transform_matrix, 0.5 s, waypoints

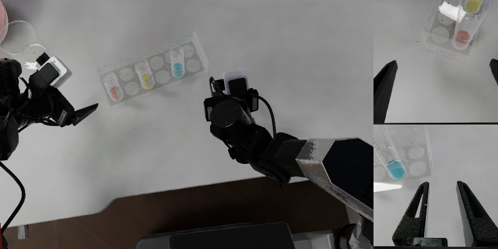R 366 -81 90, 89 9 -44, 10 -99 0, 29. L 379 215 106, 44 -65 -62, -83 -56 0, 95. Camera 57 34 937, 25 -4 -97, -14 -99 0
right matrix: 0.438 0.101 0.893 0.366 0.043 -0.995 0.092 -0.081 0.898 -0.002 -0.440 0.090; gripper: 0.029
left matrix: 0.345 -0.827 0.444 0.379 -0.512 -0.562 -0.650 0.215 0.787 -0.003 -0.617 0.106; gripper: 0.095

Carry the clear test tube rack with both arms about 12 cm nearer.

right matrix: 0.443 0.102 0.891 0.368 0.049 -0.995 0.089 -0.070 0.895 0.004 -0.446 0.085
left matrix: 0.333 -0.848 0.413 0.387 -0.526 -0.530 -0.665 0.209 0.782 0.004 -0.623 0.100
